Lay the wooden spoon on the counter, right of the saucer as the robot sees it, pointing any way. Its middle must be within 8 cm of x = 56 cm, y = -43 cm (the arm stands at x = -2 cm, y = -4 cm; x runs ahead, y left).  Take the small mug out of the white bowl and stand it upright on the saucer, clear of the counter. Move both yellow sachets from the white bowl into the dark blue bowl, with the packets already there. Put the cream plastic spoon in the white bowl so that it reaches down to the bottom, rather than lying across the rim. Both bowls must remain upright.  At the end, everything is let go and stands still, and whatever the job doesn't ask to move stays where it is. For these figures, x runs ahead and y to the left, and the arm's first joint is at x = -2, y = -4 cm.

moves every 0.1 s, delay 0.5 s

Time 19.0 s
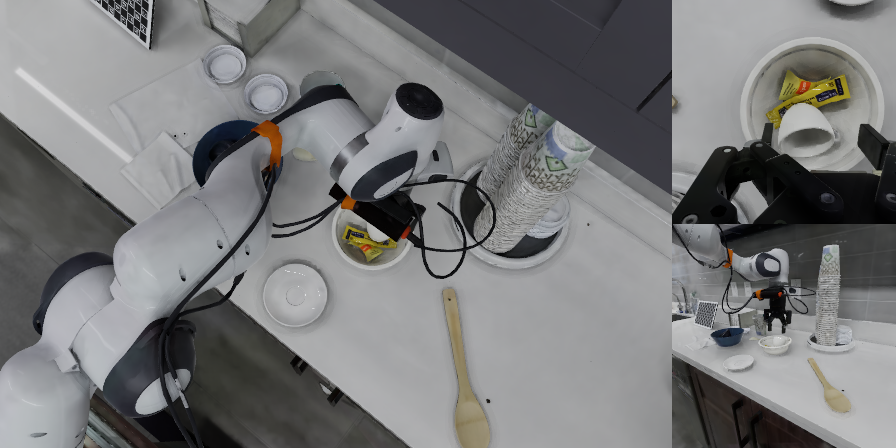C572 R523783346489598483420502560077e440688283

R501506509505501501500
R501504510505501501500
R501503510505501501500
R501503510505501501500
R501503509505501501500
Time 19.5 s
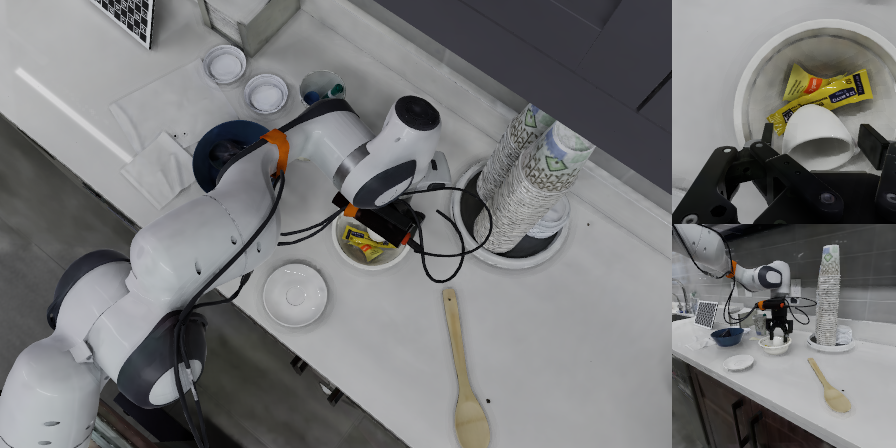C572 R524792346489598482420503560077e441692285

R501503507505501500500
R501502504503500500500
R500501502502500500460
R498501500501499501460
R498501499500499500460
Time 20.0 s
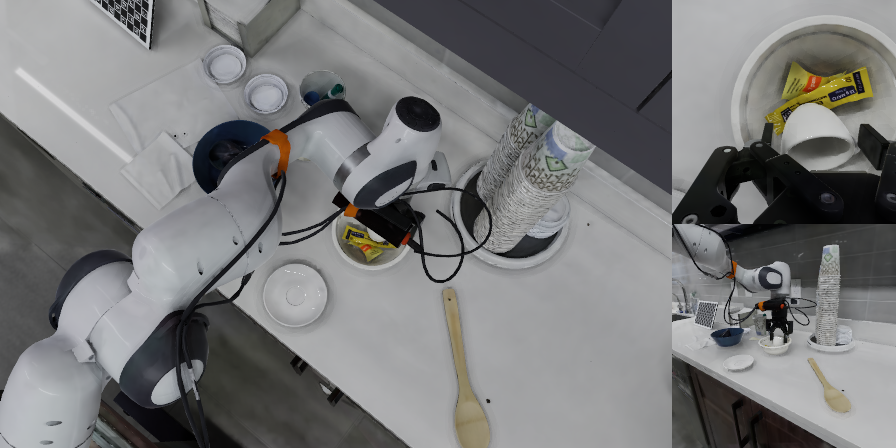C572 R524792347489598483420502560077e441693285

R498501499500499500460
R498501499500499500460
R498501498500499500460
R498501498500499500460
R498500498
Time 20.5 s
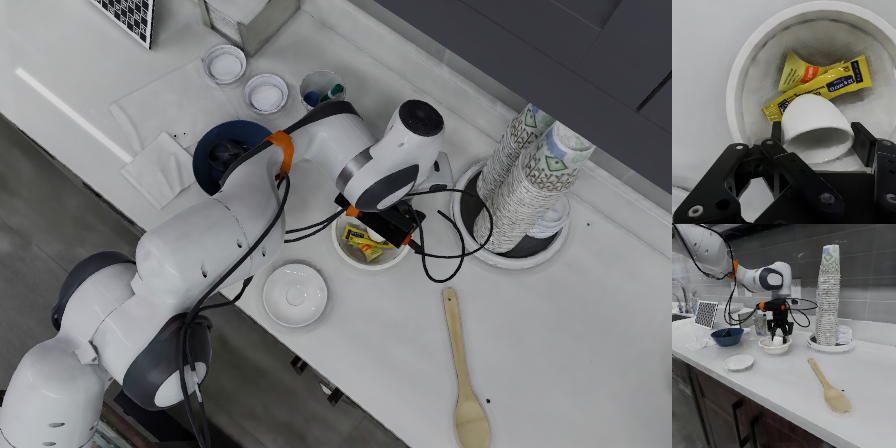C572 R525792349489598487421499561063e442693284

R497492498
R497484497
R494466495
R492449493
R491445492
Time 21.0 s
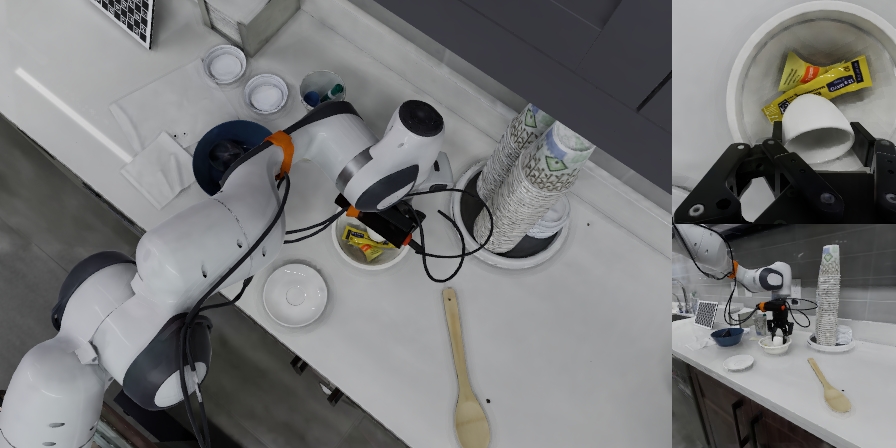C572 R525793349489598487420499560063e442692284

R490448489
R491463487497500501490
R493479487496500501490
R495489487495500500490
R496494488495500500490
R497493489495500500490
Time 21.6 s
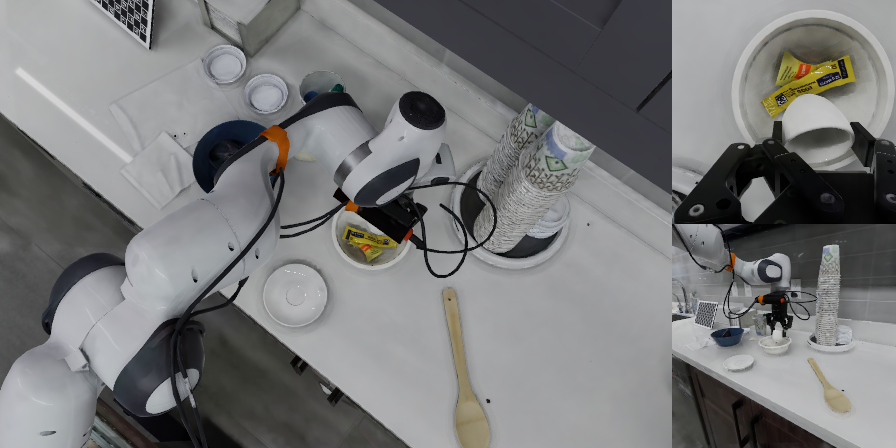C572 R524781350489599490420497560063e441689282

R498492490495500499490
R498491492496500499490
R499492495
R499494497
R500497499
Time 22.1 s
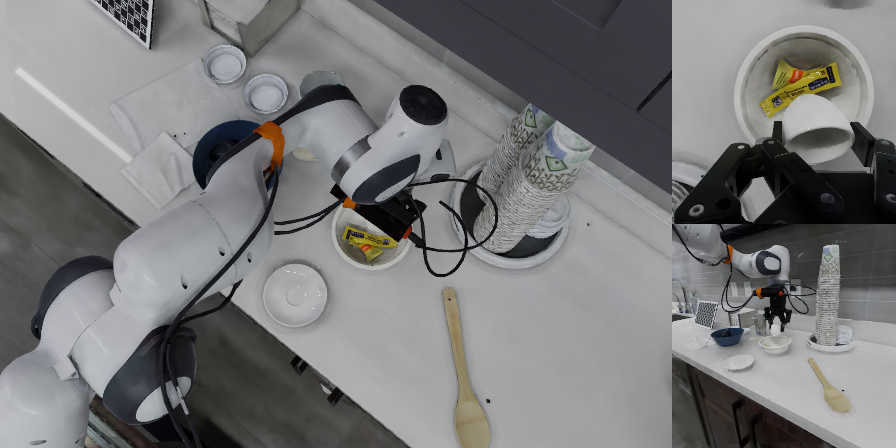C572 R523778349488599490420497560063e440686280

hold
R501502500
R501502501
R501502501
R501502501
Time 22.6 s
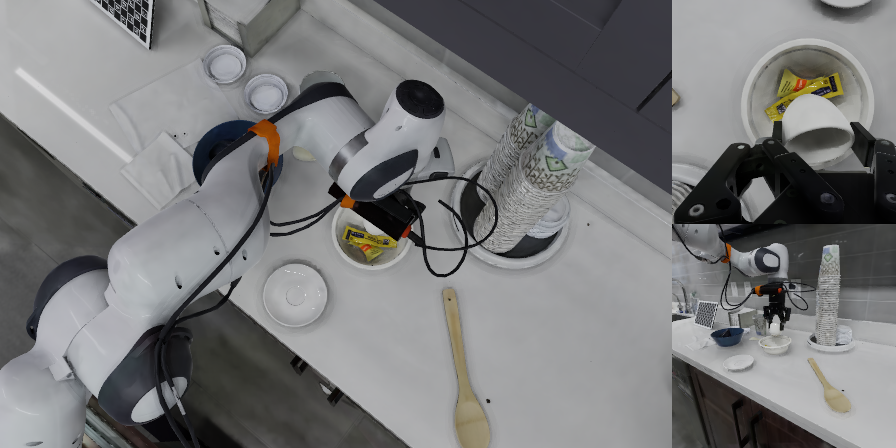C572 R523775347489598486420499560063e439685280

R501502501
R501502501
R501502501
R501502501
R495502496503497500490
R489502491507493500490
R475501479515484500490
R461498469521477500490
R444495459528472500490
R431492452532468501490
R420495444534466502490
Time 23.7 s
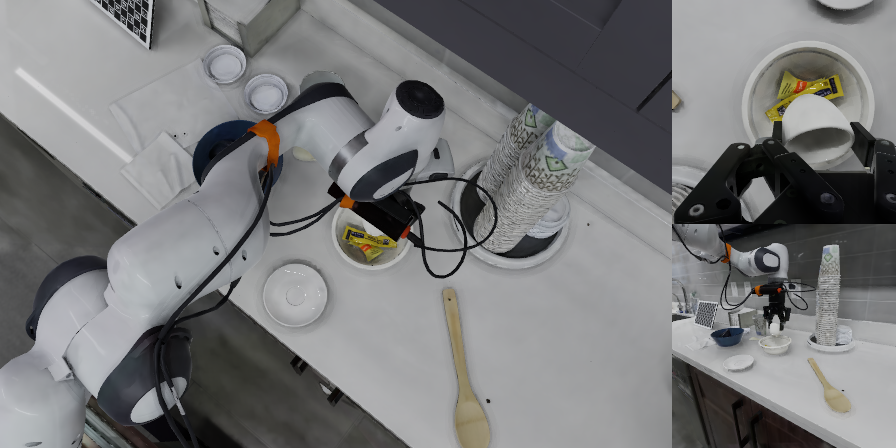C572 R522776346489598486419499559063e437682278

R413504434533466503490
R414512431532467502490
R422510436532468499490
R441507452528473496490
R457507466524479495490
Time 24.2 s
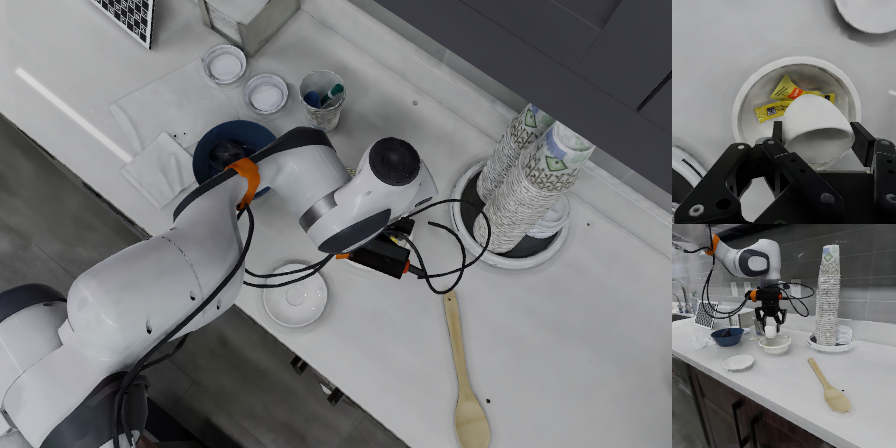C572 R513774339492599513404489526063e429667263

R478515482517487495490
R493525493511493495490
R503526500506498495490
R509525502504500496490
R510521504502501496490
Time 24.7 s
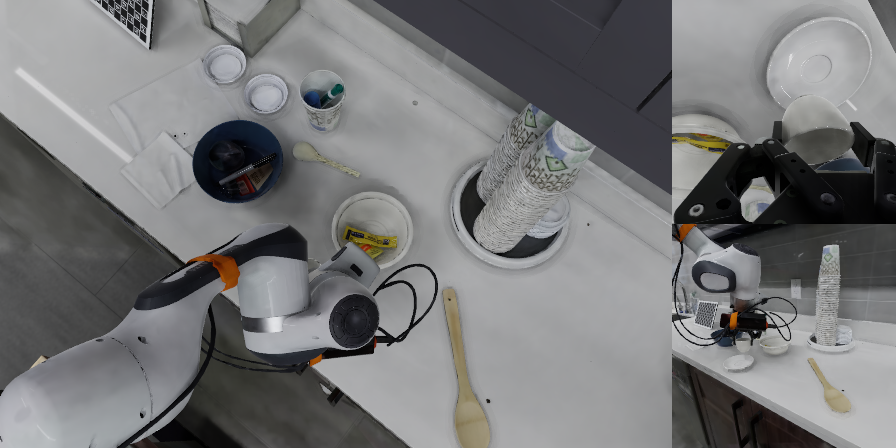C572 R486780317476588540403482481063e418655243

R510518504502501496490
R511511505502501496490
R511505505502501497490
R511502505502501497490
R511502505502501497490
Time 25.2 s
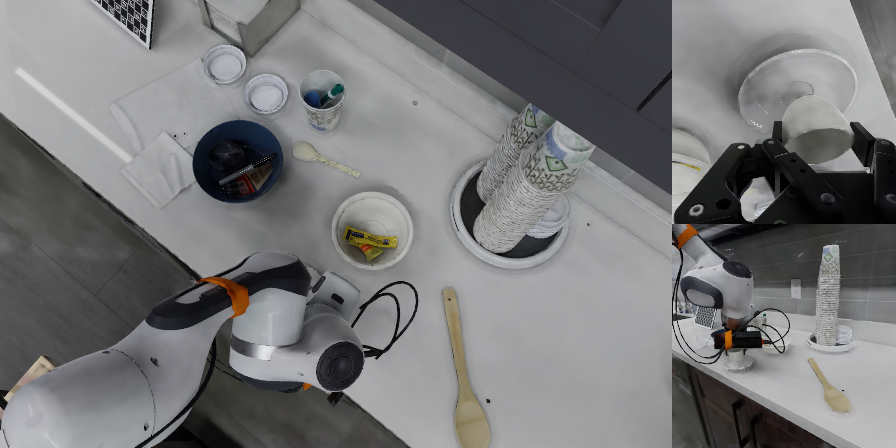C572 R482788315474585545405485474063e418655242

R511502505502501497520
R511502505502501497520
R510502504502501497520
R508501503501501498513
R505500501
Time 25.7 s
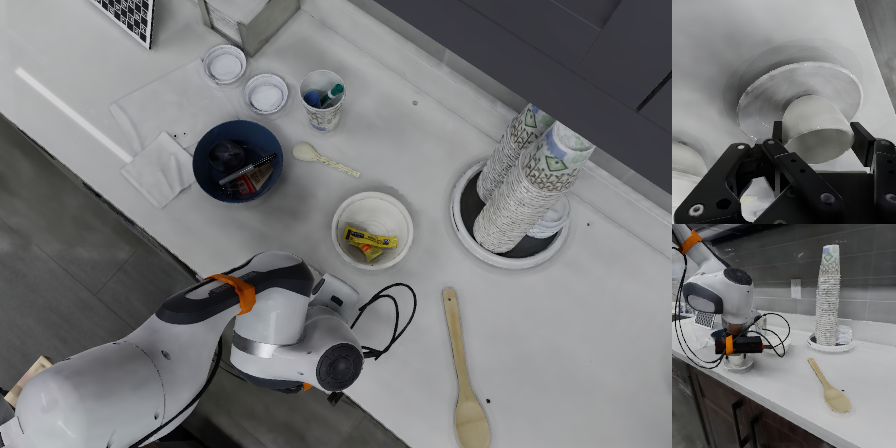C572 R481791315474585545405485474063e420656244

R502499500
hold
hold
hold
hold
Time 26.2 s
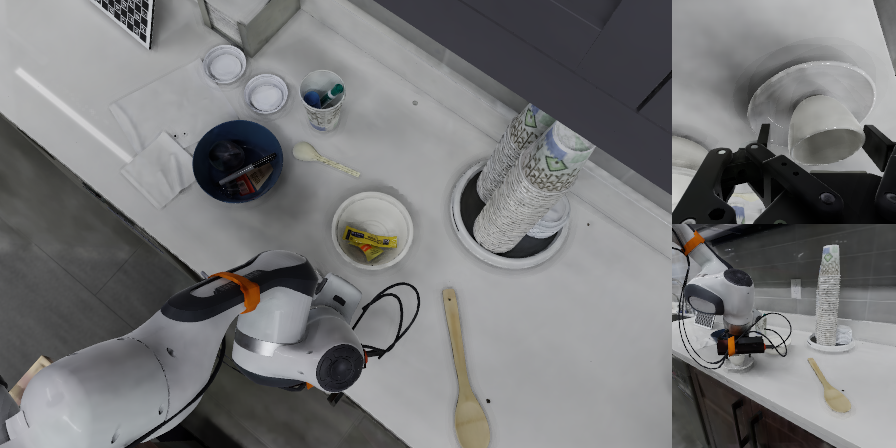C572 R484792316477585547404488474083e421656245

hold
hold
hold
hold
hold
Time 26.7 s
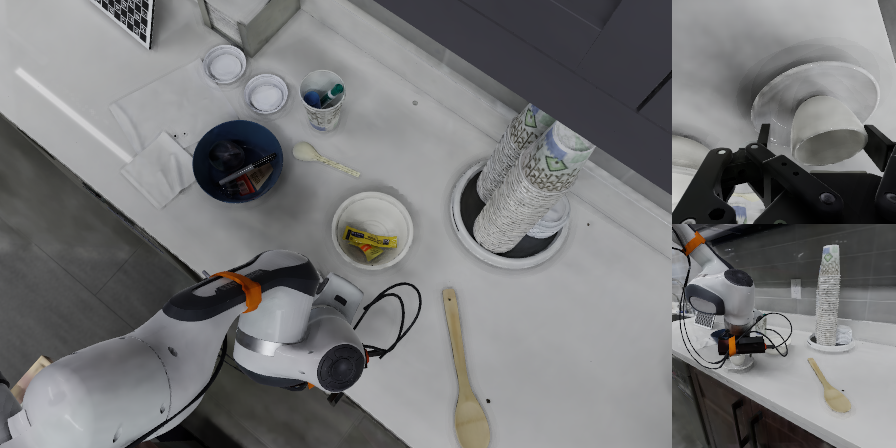C572 R484792316477585547404488475083e421657246

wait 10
R499494498497497498500
R499487498493495497500
R502471498484492493500
R505456499477492490500
R514452510475505491495
R520455519475518493495
R523471521479532497491
R527487521482540500494
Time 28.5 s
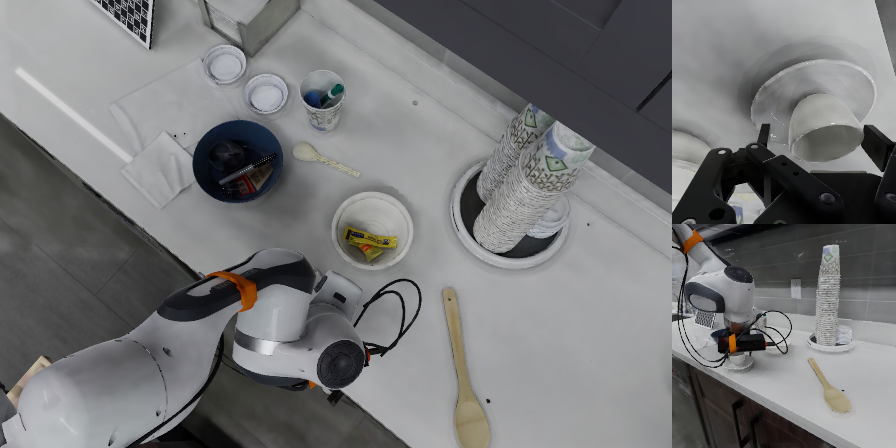C572 R484790315477587543405489472083e420656244

R529500520485544501491
R530507521487546502500
R531510522487547502493
R531511524488547501500
R530510524488548501492
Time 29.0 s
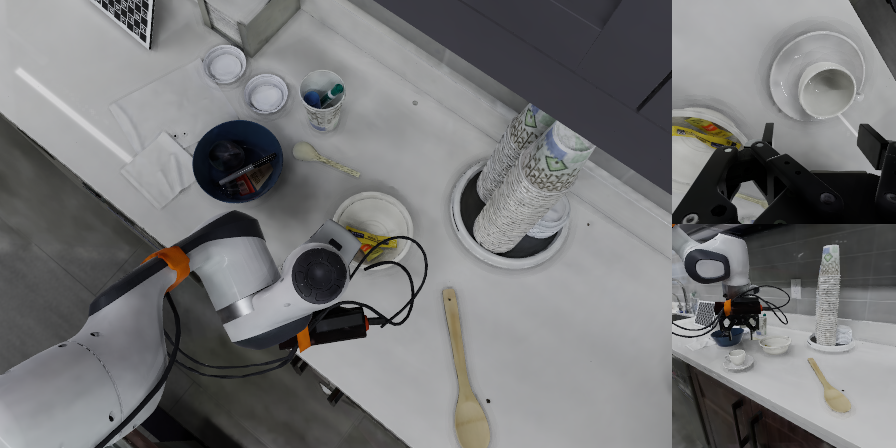C572 R490773320491598520400492495072e415654241

R530510524488548501500
R530509523487548501493
R532509523487548501500
R533509523487548500492
R534509524487548500495
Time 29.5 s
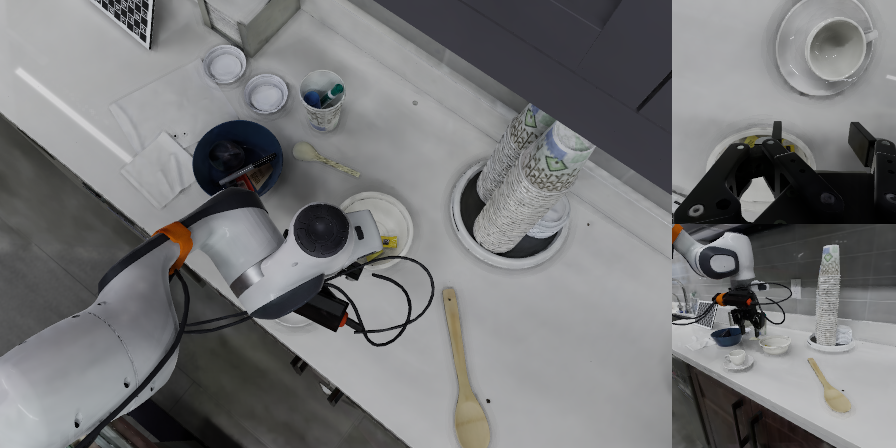C572 R499773327498599513416492553063e418656248

R535509525486548500492
R536509526486547499500
R533510524487540499494
R529510521488533499500
R521510515491521499500
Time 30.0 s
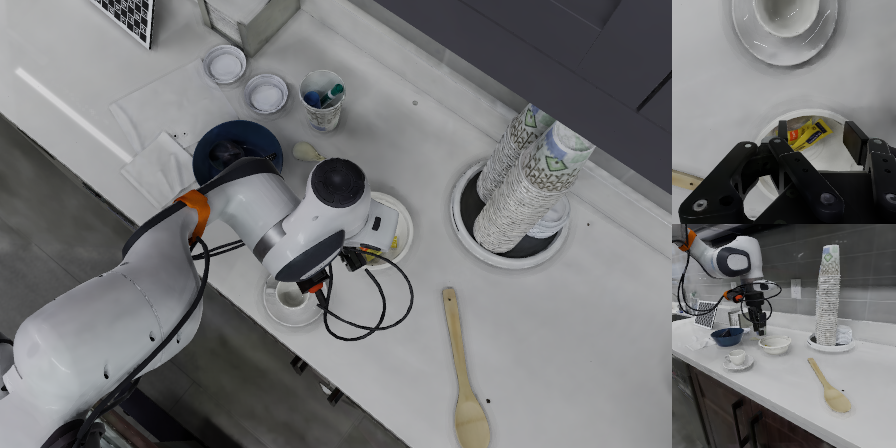C572 R507774334500600504463496593050e424662258

R514508510493512499500
R508507506494506500500
R504505504495504500500
R502505503495502500500
R501505503496502500500
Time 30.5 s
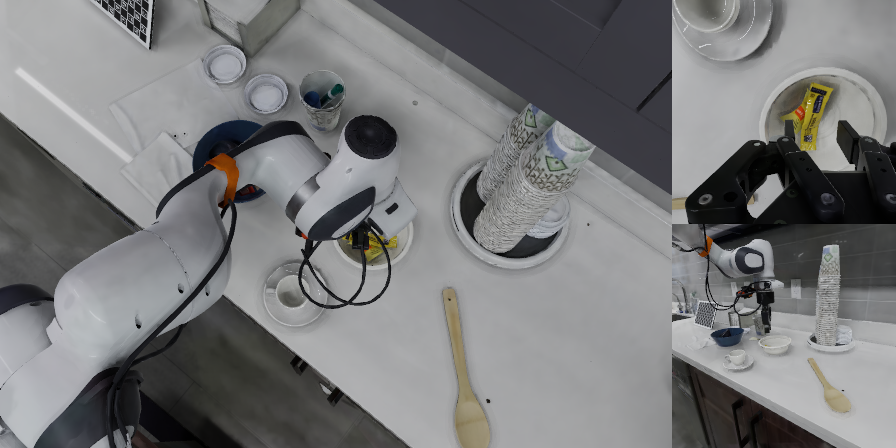C572 R515774340499600496507504600044e429669268

R501506504496501500500
R502505503
R502503502
R502501500
R502499498
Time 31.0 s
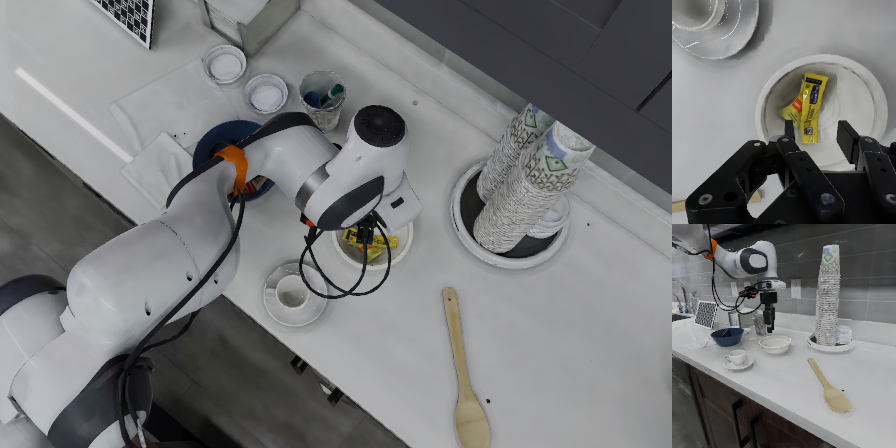C572 R517775342498600492514508599044e431672272

R500497498
R499498498
R498498499
R498499499
R498499499
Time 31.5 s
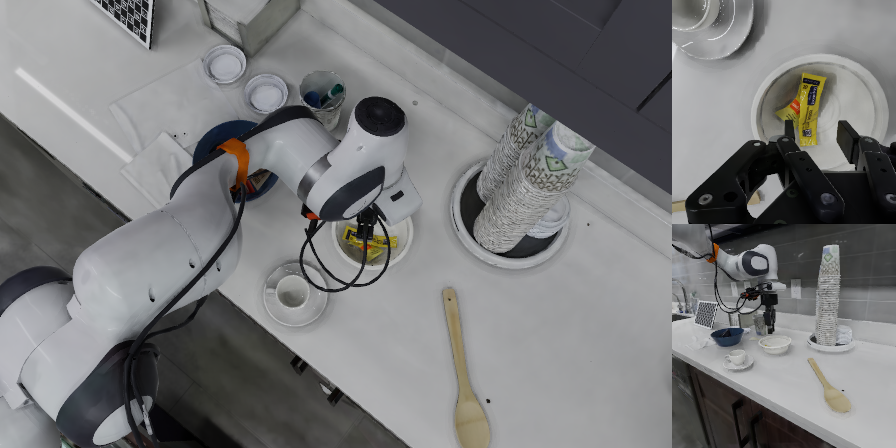C572 R518777343499599490515511598044e432675274

R498499499
R498499499
R498499499
R497506499
R496513499
R493528499501501500500
R492542500
R495549502
R498551503
R501544504
R503535504502502499500
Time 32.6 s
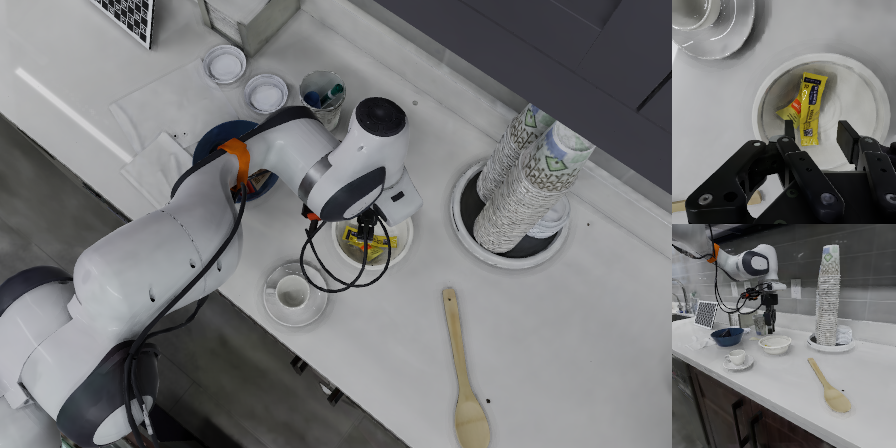C572 R517778342498599489515511598044e432675275

R504527505502502499500
R504522505503502499500
R504515505503502499500
R504511505503502499500
R504509505503502499500
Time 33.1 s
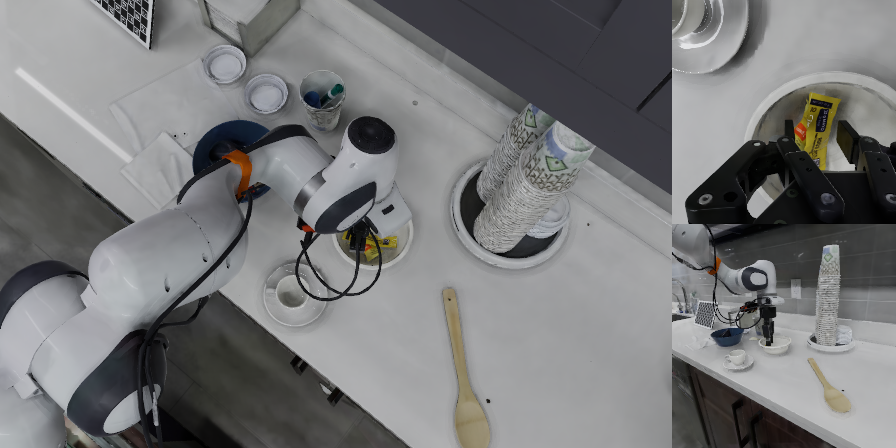C572 R515792341498599488514512598044e433677277

R504508505503502499500
R504507505503501499500
R504507505503501499500
R503507503502501499460
R502506502501501500460
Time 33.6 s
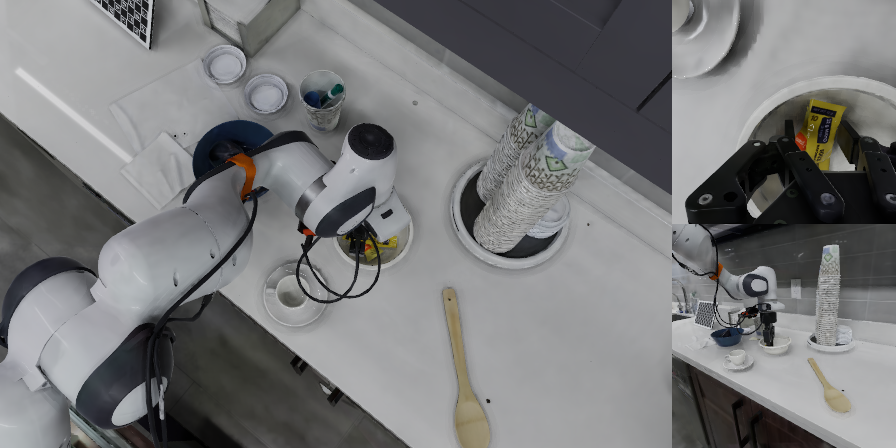C572 R515797341497599488515513598044e434680279

R500504501501501500460
R500501501500500500469
R499501500500500500476
R499501500500500500476
R499495500500500500477
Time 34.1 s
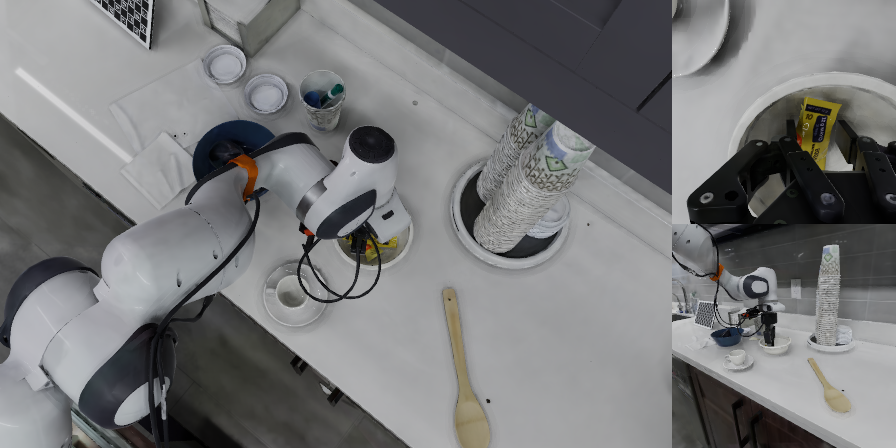C572 R516798342498599490516510598031e434680279

R500488500
R500473500
R499458500
R499445499
R498438496
R498444494
R498454491497499500490
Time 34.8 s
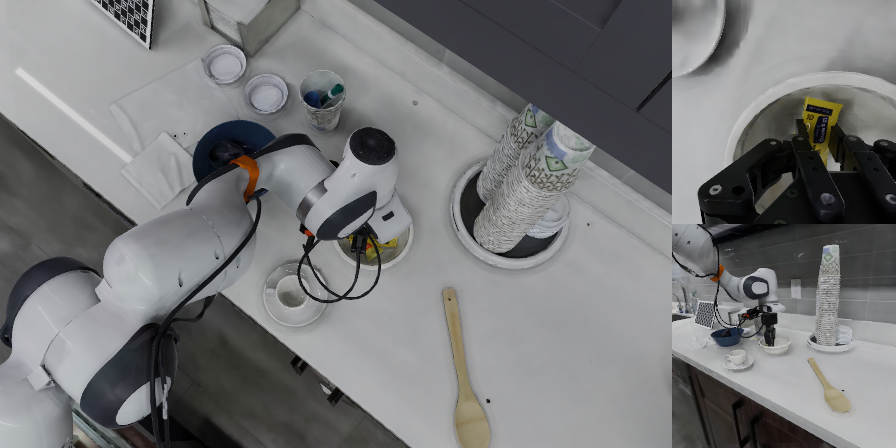C572 R516798343498600491516510598024e434679278

R499470490496499500490
R500482490495499499490
R500489490495499499490
R501492490495499499490
R500492491495499499490
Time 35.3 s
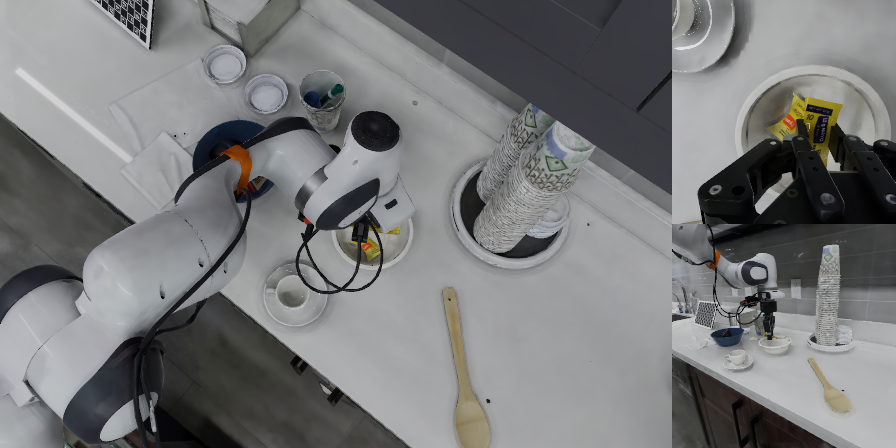C572 R516782345498600494517506598024e432675275

R500492491495499499490
R500491493496500500490
R500492496
R500494498
R500497500
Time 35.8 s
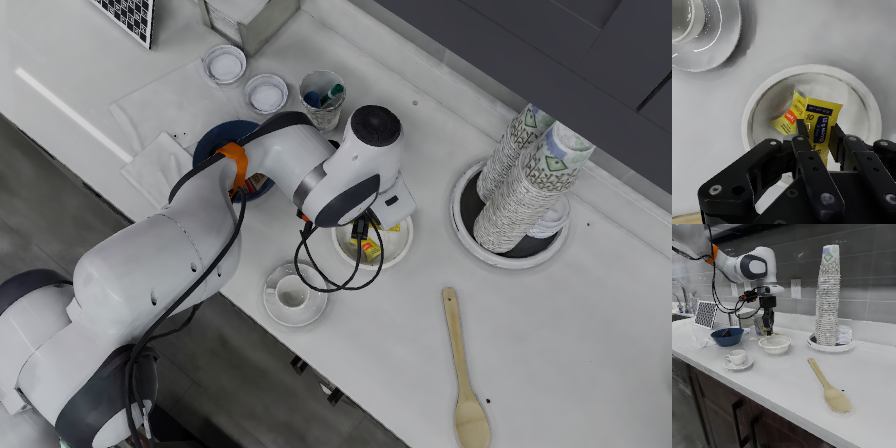C572 R516780344498600494516507598024e431674273

hold
hold
hold
hold
hold
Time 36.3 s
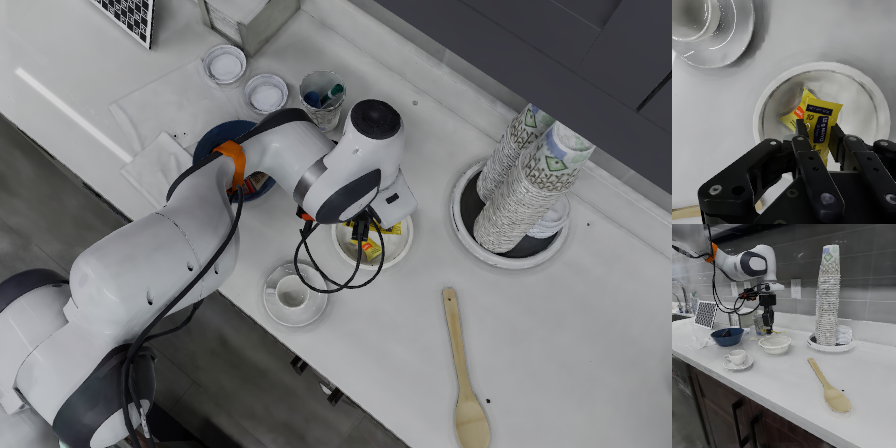C572 R516777343498599490516510598024e431673274

R492500504501496500490
R484499507501492500490
R466497516502483500490
R449496522503475501490
R432493528505467501490
R422491531506461501490
R417491532507458501490
R415490531507457502490
R418492529507457502490
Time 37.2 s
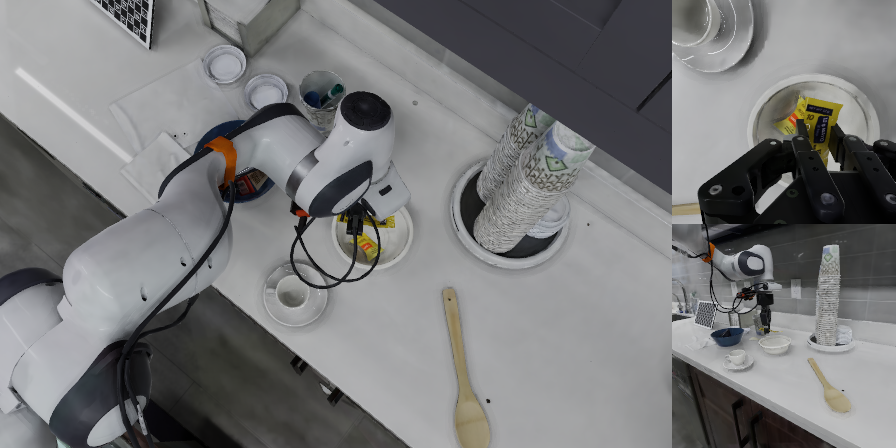C572 R509777347498599489505511599024e428672273

R422493528507458501490
R436501523507464501490
R448509519506470500490
R468524511505479500490
R483535505504486500490
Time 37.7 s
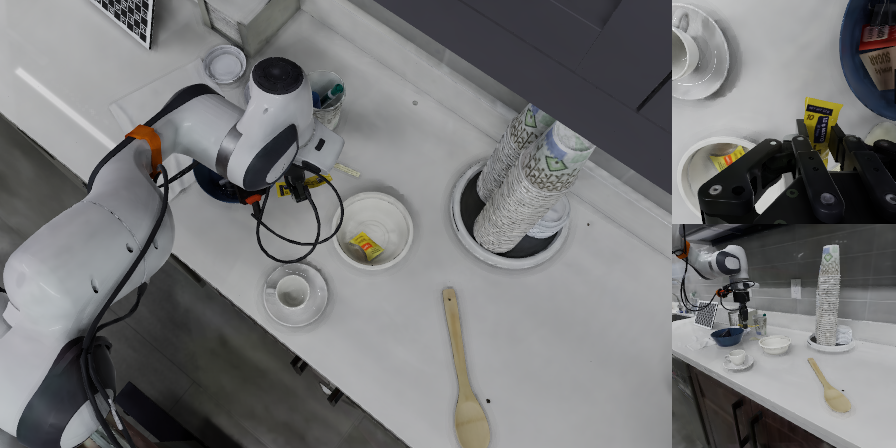C572 R478773362499600493456506590024e419666270

R495542501504492500490
R501546501503495500490
R502541503503497500490
R502534504503498500490
R502522505503498500490
